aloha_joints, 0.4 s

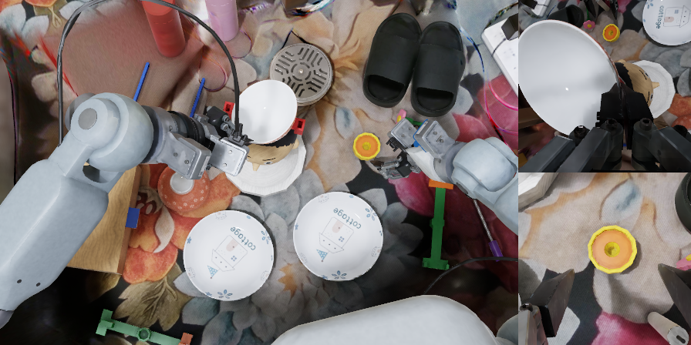R joints -64 40 -7 88 33 -28 -12, 392 -263 76, 41 30 -86, 59 -81 0, 72. L joints 20 -43 21 -112 8 6 72, 394 14 384, 5 -58 -81, -70 56 -44, 2. Camera 118 64 1436, 21 -5 -98, -24 -97 0
[0.344, -0.756, 0.370, -1.956, 0.135, 0.105, 1.254, 0.02, -1.119, 0.692, -0.120, 1.540, 0.579, -0.481, -0.201, 0.71]

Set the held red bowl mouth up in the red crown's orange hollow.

[0.111, -0.859, 0.636, -1.957, 0.436, 0.073, 1.343, 0.00, -1.091, 0.673, -0.170, 1.539, 0.616, -0.470, -0.178, 0.73]
